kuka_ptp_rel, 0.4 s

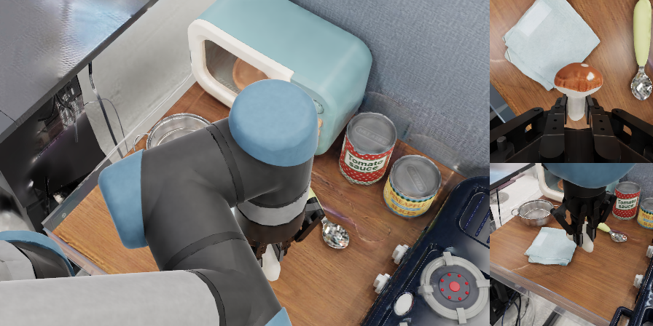R joints -209 -106 149 -132 -90 -88, 301 -12 69, 0 0 -100, 86 -51 0, 20. Camera 19 -185 847, 41 30 -86, 59 -81 0

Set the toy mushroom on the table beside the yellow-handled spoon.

PTP_REL {A1 -3.13, A2 1.90, A3 -1.01, A4 -0.93, A5 0.01, A6 -8.33}
GRIP(0.0)
